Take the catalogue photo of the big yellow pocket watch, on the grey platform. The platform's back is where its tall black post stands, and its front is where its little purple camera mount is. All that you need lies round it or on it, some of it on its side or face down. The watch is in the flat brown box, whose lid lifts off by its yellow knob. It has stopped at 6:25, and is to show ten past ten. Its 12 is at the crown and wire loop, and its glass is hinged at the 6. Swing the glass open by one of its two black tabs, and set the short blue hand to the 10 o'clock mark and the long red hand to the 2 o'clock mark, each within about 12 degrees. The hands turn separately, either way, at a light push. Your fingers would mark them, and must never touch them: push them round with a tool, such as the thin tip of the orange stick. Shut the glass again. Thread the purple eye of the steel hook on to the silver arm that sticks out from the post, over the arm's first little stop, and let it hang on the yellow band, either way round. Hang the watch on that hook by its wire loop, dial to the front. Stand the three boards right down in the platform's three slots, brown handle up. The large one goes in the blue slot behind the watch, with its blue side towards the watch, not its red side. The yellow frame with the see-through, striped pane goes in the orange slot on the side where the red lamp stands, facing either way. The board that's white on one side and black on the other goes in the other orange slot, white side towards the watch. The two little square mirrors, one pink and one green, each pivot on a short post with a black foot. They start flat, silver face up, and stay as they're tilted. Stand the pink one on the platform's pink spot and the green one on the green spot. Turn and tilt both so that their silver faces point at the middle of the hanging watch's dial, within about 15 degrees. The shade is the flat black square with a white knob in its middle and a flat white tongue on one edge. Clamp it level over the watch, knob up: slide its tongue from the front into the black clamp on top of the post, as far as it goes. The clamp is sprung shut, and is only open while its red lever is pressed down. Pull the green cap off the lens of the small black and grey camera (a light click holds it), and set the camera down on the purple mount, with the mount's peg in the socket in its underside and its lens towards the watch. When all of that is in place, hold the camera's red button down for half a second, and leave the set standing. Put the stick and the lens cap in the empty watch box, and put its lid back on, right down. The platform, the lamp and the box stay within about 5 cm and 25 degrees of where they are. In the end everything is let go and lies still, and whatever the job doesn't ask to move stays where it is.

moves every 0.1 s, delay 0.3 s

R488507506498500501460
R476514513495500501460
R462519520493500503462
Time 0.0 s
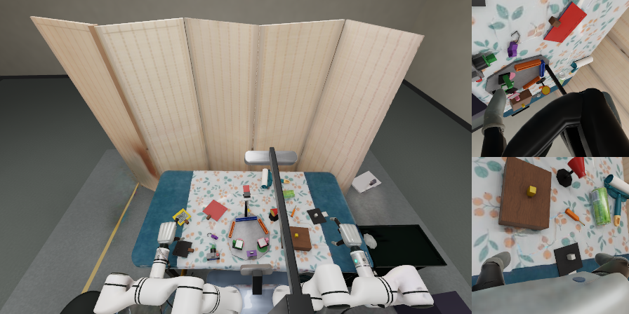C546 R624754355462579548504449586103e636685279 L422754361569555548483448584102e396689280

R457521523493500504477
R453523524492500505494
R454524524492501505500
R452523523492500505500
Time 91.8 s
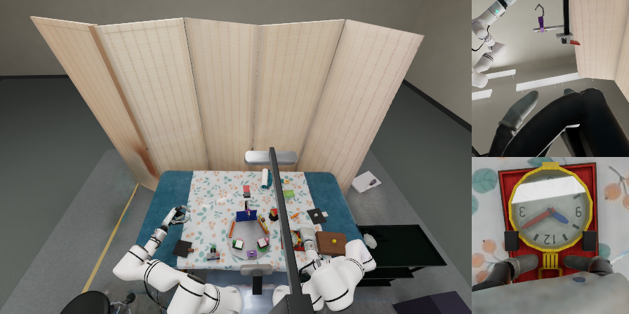C546 R593800361483599503517500599031e621710308 L432744375597479515483490598028e403691303

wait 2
R498501499500501501466
R498501499500501502466
R499500499500501501488
R500500500500500500488
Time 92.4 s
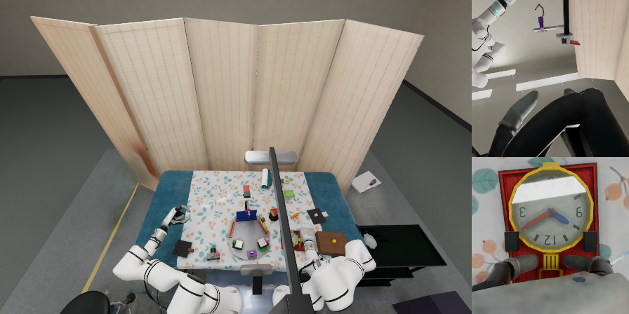C546 R593801361483598503517500599024e621710308 L432744375597479515483490598029e403691303

R500491500500500500488
R501483500
R497474501502498498490
R494469502504496496490
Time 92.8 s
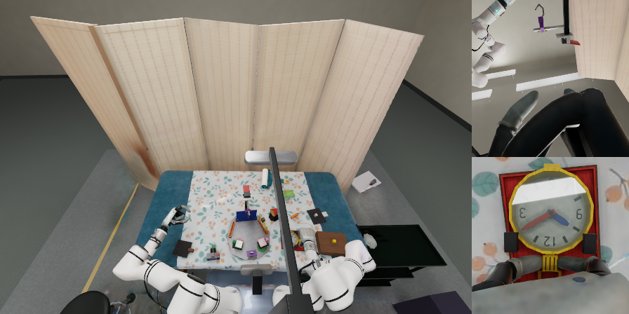C546 R592800360482598503517500598017e621710308 L432744375597479515483490598029e403691303

R484469504508491493490
R478472504510488490490
R470474504512485489490
R469473505514483488490
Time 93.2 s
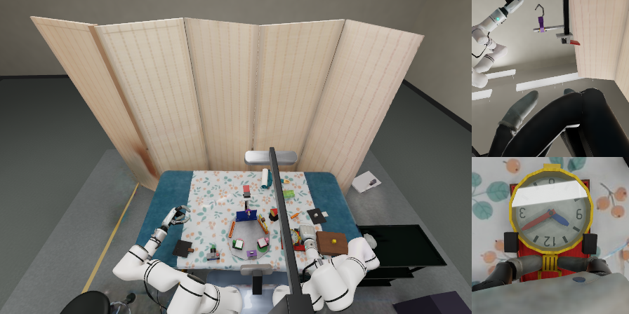C546 R590790361486599507512495599017e622707309 L432744375597479515483490598029e403691303

R468473504514483487490
R468473504514483487490
R467472505514483487490
R468472505514483487490
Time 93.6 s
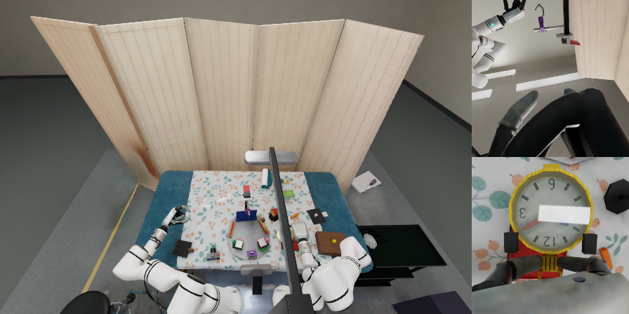C546 R579779362501597523487477596017e618711312 L432744375597479515483490598029e403691303

R468474505514483487490
R469476505514483486490
R468480505514483486490e494500505
R468484506514483487490e496500504
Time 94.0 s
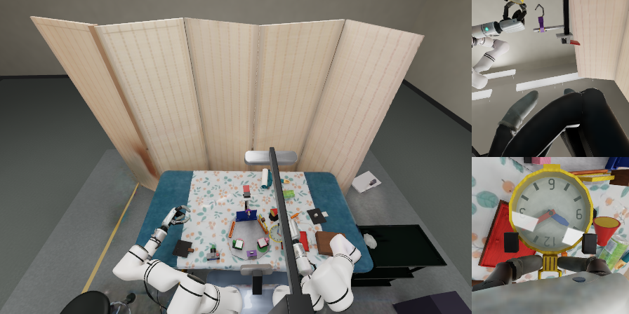C546 R566767364511589544458464583017e611714317 L432744375597479515483490598029e403691303

R468490506513484486490
R467493506514484485490
R465498506514483486490
R465502506515484485490
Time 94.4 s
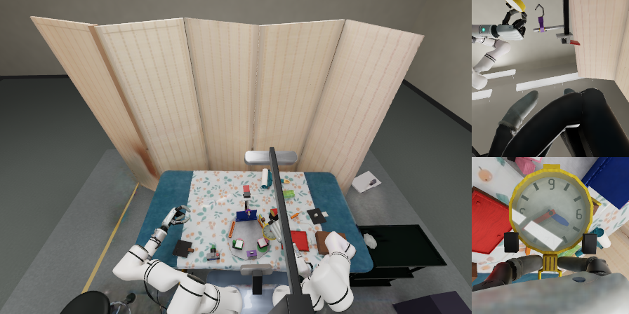C546 R553759366515574565432460562017e607714321 L432744375597479515483490598029e403691303

R465506507515485484490
R465509507515484484490
R466511507515484484490
R465512506515485484490
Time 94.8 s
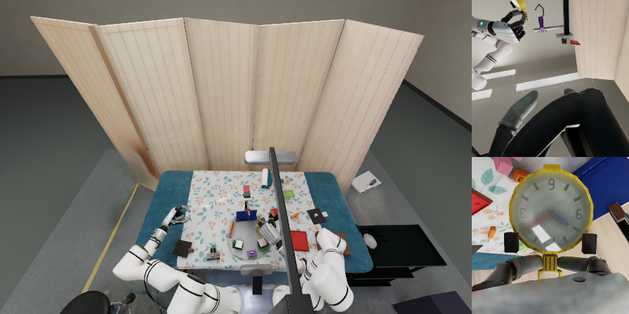C546 R539759369512555583413466536017e600715326 L432744375597479515483490598029e403691303

R465511506514485485490
R466510506514485485490
R475508505511489489490
R482506503508492492490
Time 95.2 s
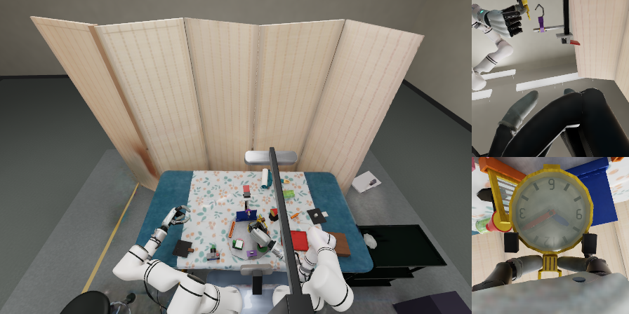C546 R525764371503534594402482509017e591716329 L432744375597479515483490598029e403691303

R487504502506494494490
R489503502505495495490
R494502501503497498490
R498500500e503501499
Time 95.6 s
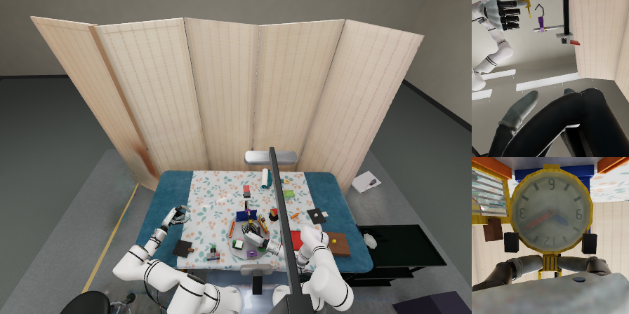C546 R516767373493520598400497493017e585716331 L432744375597479515483490598029e403691303

hold
hold
hold
hold
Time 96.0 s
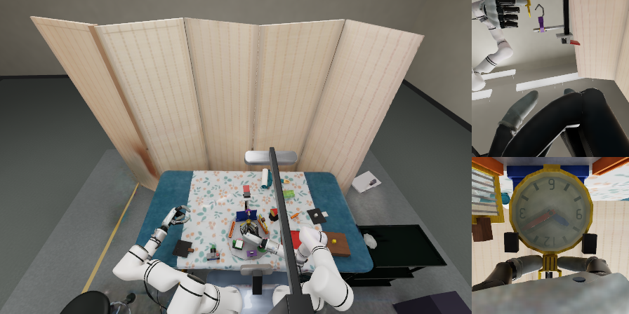C546 R513767373490517598401500490017e584716331 L432744375597479515483490598029e403691303

R501501502500501498490
R501502505500501496490
R500502507499501496490
R500500507
R500500507
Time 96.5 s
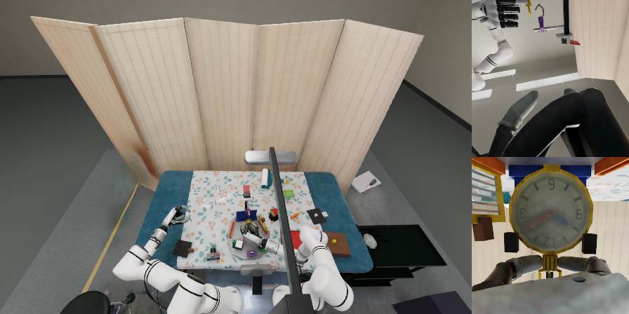C546 R514768374491516598400502490017e584716331 L432744375597479515483490598029e403691303

R500500507
R500501507
R500502507
R500502506
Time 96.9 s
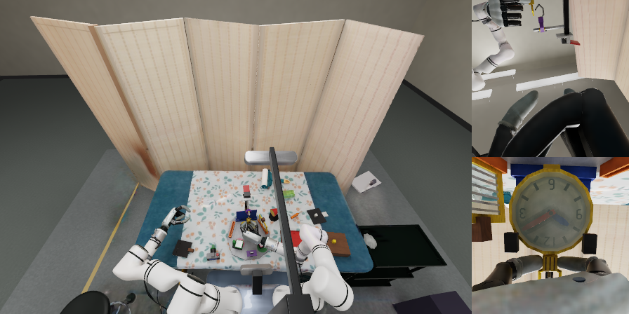C546 R513768376492517598401504491017e584714332 L432744375597479515483490598029e403691303

R500503505
R499505505
R499506504
R500506503
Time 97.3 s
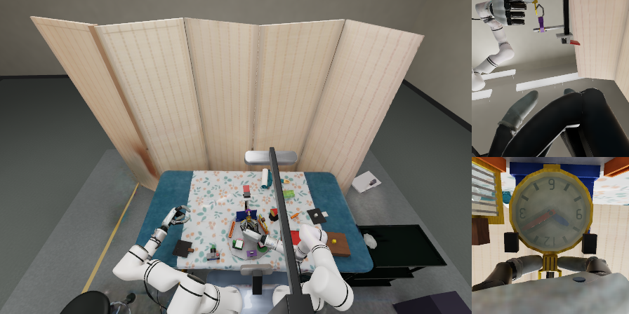C546 R514769379492517598401504491017e583714332 L432744375597479515483490598029e403691303

R500506503
R500506502
R500504500
R500502500
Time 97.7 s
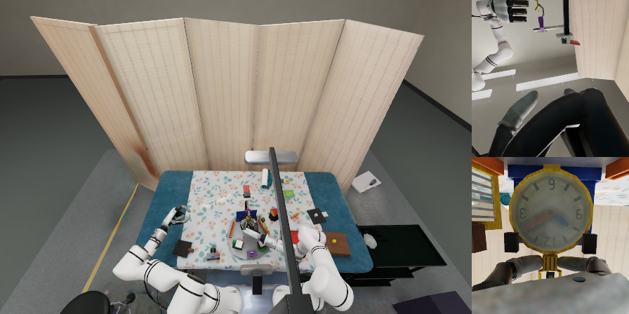C546 R513771381492517598400504491017e582716331 L432744375597479515483490598029e403691303

hold
hold
hold
hold
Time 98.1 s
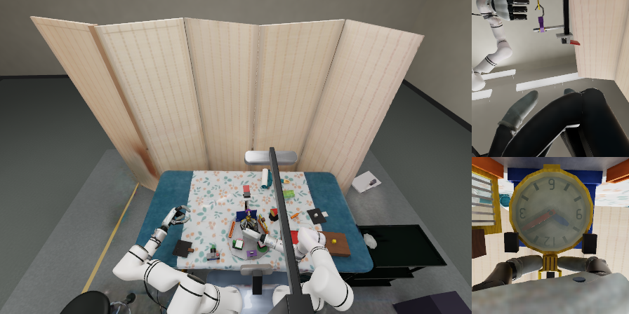C546 R514772381492517598400504491017e582717331 L432744375597479515483490598029e403692304

R500501499500500500525 L509503496504506505500
R500501499500500500525 L518507493507512509500
R500500500500500500515 L528510490509517512500
R500500500500500500505 L532512488510519515500
R500498491 L535512487512521517500
R501497483 L537513486513523518500
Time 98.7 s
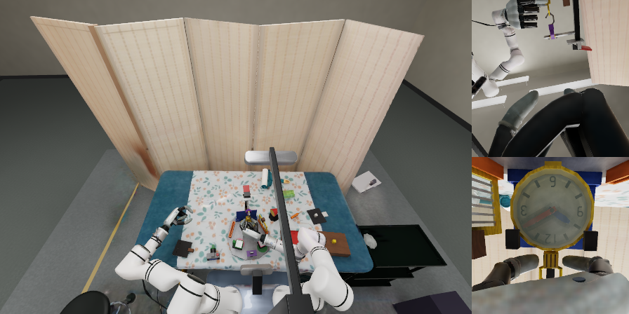C546 R513772381492517598400504491030e582717330 L436746373599488503495482598029e404694305

R506499478493499499500 L538514487512524518500
R510501476487498498500 L537515487512524518500
R513502482482497497500 L536517488512523518500
R515505487478497496500 L535518489512523517500
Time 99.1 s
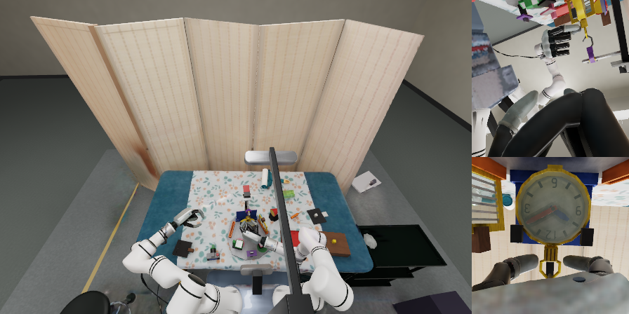C546 R514771376492519598401505491031e583715331 L451751368595517473531469590029e408695311

R519506491474496495500 L534520491512524517500
R521507490471495494500 L533522492512524517500
R521506492474495493500e503453508 L532524492511524517500
R519505492475495494500e499461505 L532525492511524517500
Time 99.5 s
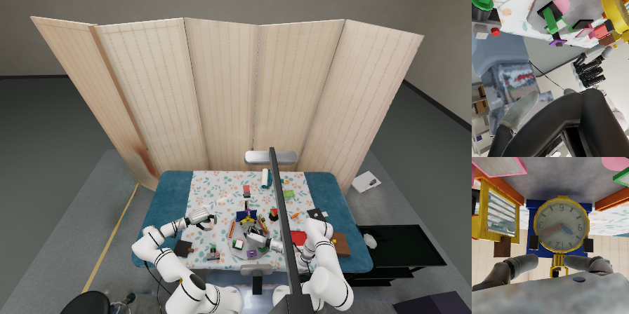C546 R520774369489547587401505485031e588702336 L465759363572547450567468567029e416691321

R519505493477496494500 L532527493511524517500
R517505495479495494500 L532527494511524517500
R516506495479495495500 L529526494511523517500
R516505495480495495500 L527525494510522516500
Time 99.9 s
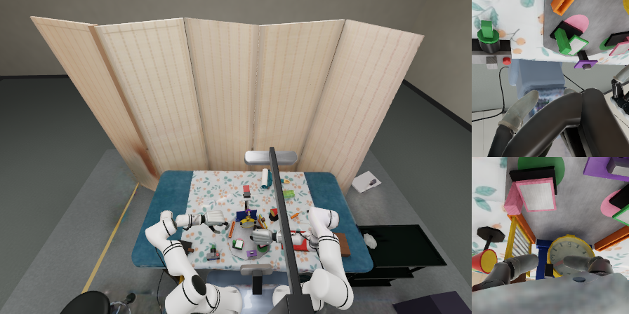C546 R528777364490580559403505476031e588686340 L478769361537572441592480534029e427686330

R516505494480495496500 L520519495507516512500
R515506493479495496500 L515514497505512508500
R512505495484496497500 L509510498504508506500
R508504497489496498500 L508508498504506504500
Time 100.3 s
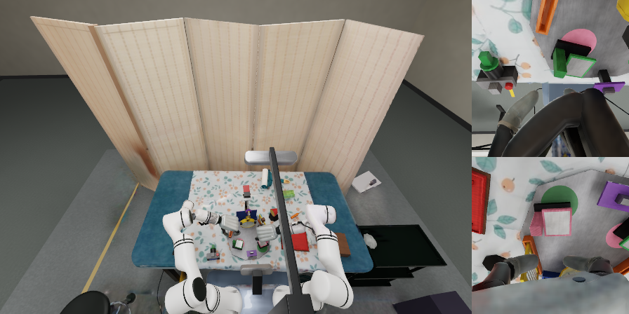C546 R535780361495596527405503470031e584681341 L489779359501585447600500502029e442682337

R506503496491497498500 L503505498502503502500
R504503497494498499500 L501502499
R502502499497499500500
R501501499
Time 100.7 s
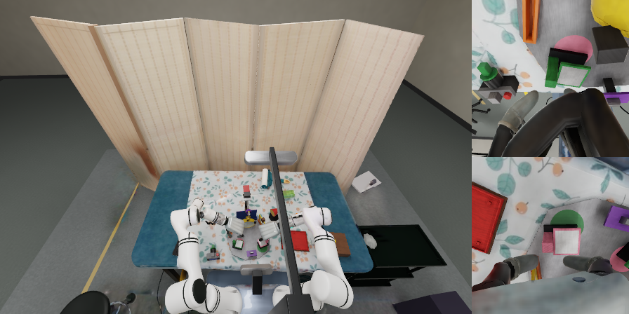C546 R540782359499600504406500465031e582686341 L493782359489587452599507491029e449681339

hold
hold
hold
hold
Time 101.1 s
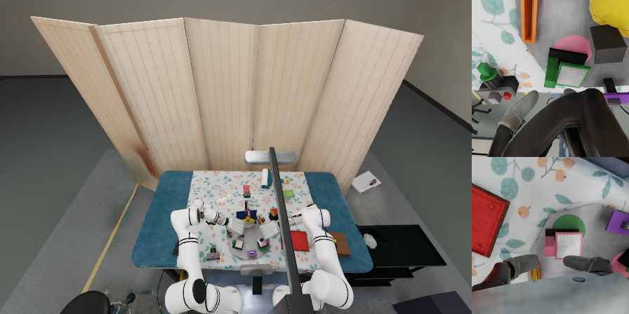C546 R541783358499600500407499464031e582688341 L493783358489587452599508491029e449681339

L499507496499500501500
L498512493
L497513493
L498510494
L499507496
L500505496
L500506496
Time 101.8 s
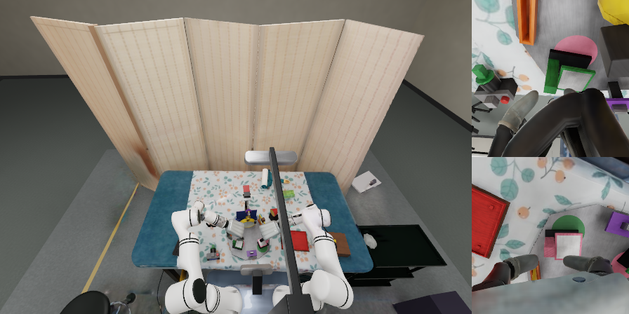C546 R541783358499600500407499464031e582688341 L493787356487587452599509490029e449683339

L500506496
L500506496
L500505497
L500502498
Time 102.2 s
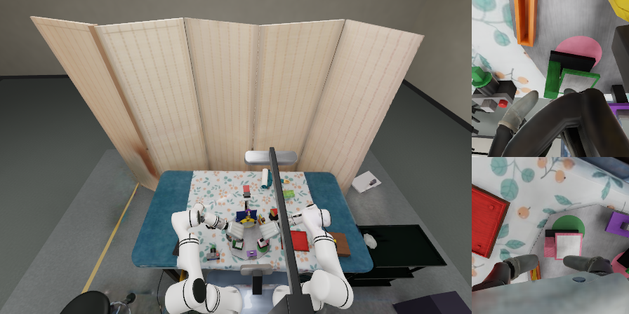C546 R541783358499600500407499464031e582688341 L492789355487587452599509490029e449685339

hold
hold
hold
L502499500499500500468
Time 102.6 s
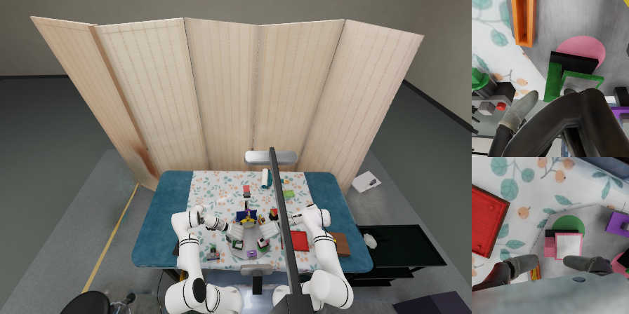C546 R541783358499600500407499464031e582688341 L492791354487587452599509490029e448686339

L502499501499500500468
L501500501500500500489
L500500499500500500489
L500492499500500500489
L500484500
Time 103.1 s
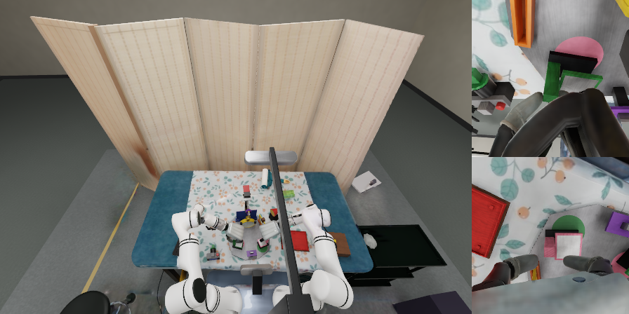C546 R541783358499600500407499464031e582688341 L492791354488586451599509490015e449686339

L496478502500498500490
L491476501500496500490
L475479501501490500490
L462483500500485500490
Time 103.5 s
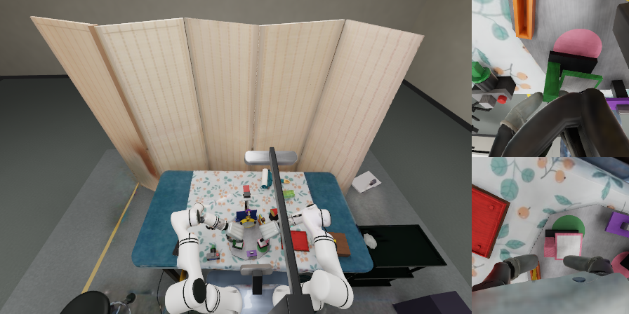C546 R541783358499600500407499464031e582688341 L492787354488586451599509491015e448682338

L453486498499482501490
L454486498500482500490
L462489499500485500490
L470492499500488501490
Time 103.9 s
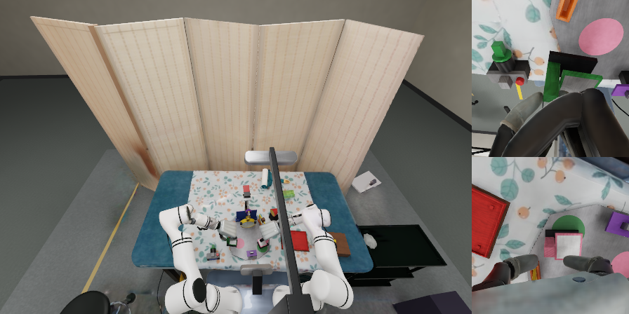C546 R541783358499600500407499464031e582688341 L481779353496586450599508506015e440672335

L485495500500494500490
L494498500
hold
hold
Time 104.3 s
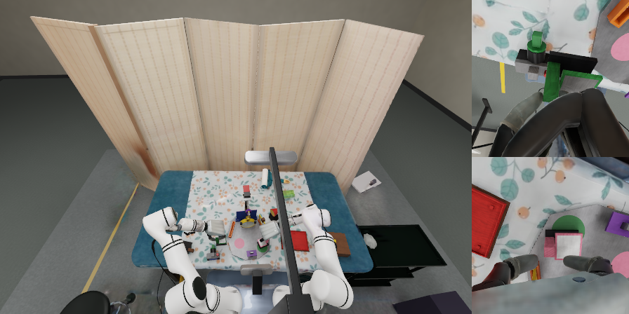C546 R541783358499600500407499464031e582688341 L468775352505586450597509524015e430667330

hold
R500507500
R500513501
R500514500
R499511500
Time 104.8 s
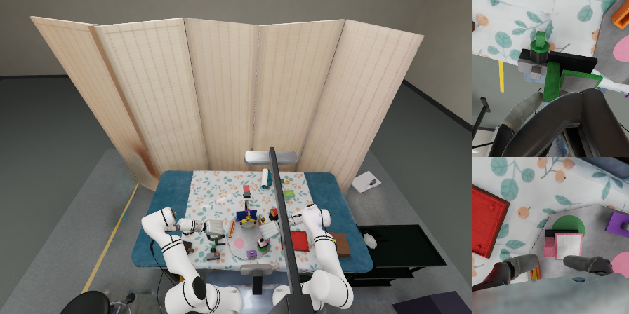C546 R541783358499600500407499464031e582689341 L467775352505586450597509525015e429666330

R499507501
R499506501
R499506501
R498506501
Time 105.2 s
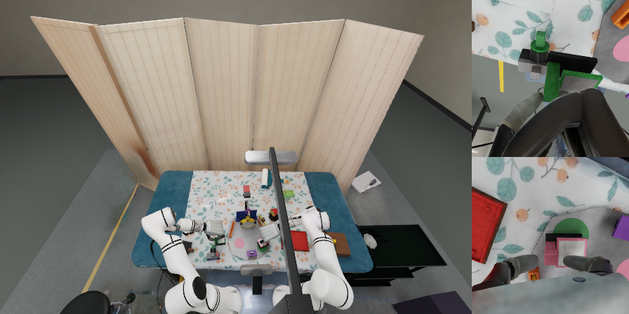C546 R541788358500600500407500464031e583694340 L467775352505586450596509525015e429666330

R498506501
R499506501
R499503501
hold
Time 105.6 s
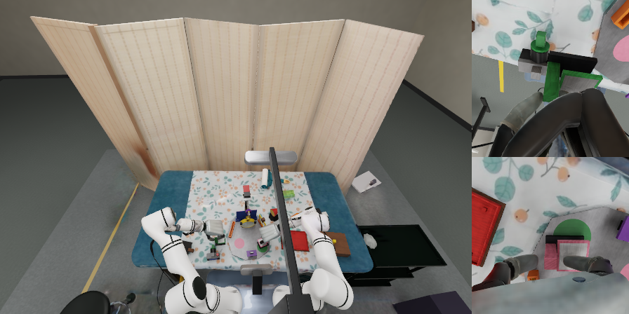C546 R541790358500600500407500463031e583697339 L467775352505586450596509525015e429666330

hold
hold
hold
hold
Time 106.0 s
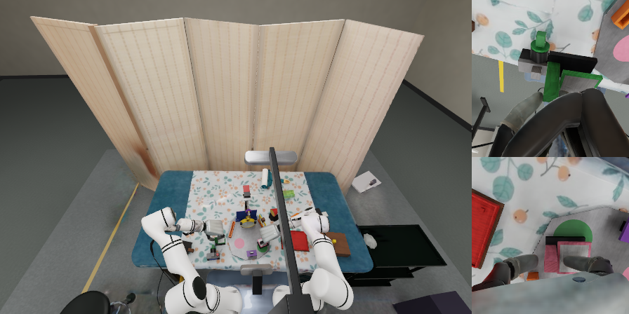C546 R541791358500600500407500464031e583698339 L467775352505586450596509525015e429666330

R499500501500501500466
R498500502500501499466
R499499502500501499491
R500500501500501500490
R500491500500500500490
R500482500
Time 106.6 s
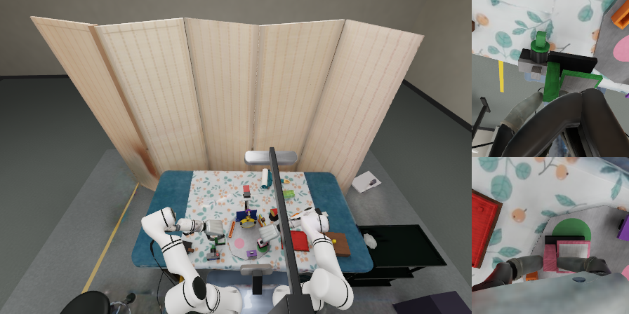C546 R540791358500600500407500464015e583697339 L467775352505586450596509525015e429666330

R492479501500506500490
R484481499500512500490
R473490498500519500490
R467499497500523500490
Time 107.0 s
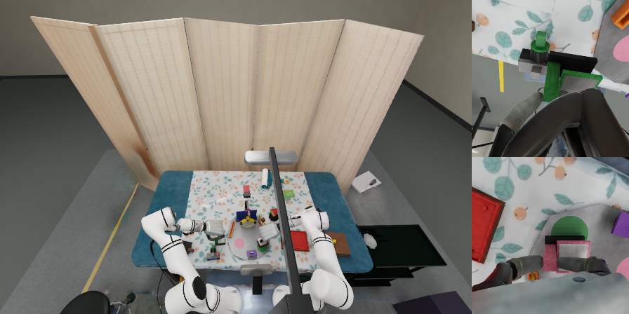C546 R540787358500600500406500466015e582692340 L467775352505586450596509525015e429666330

R465503494498525500490
R464503494498526500490
R467503494498524500490
R471504492497520501490
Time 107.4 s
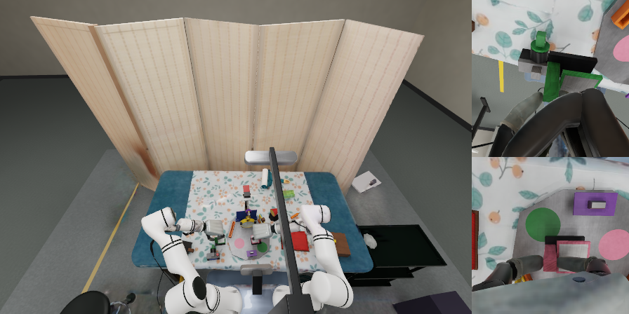C546 R528784358500600502400500493015e579681341 L467775352505586450596509525015e429666330

R473504493497519501490
R472503493497519501490
R475502493498516501490
R479502494499513501490
